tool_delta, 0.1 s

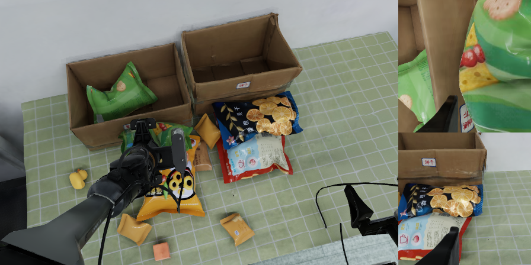R 335 576 154, -19 33 92, 98 1 20, 100. L -116 694 283, -1 81 58, 9 58 -81, 100. Camera 839, 0 91 42, 100 0 0

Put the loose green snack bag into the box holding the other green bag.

L498497513501500499500
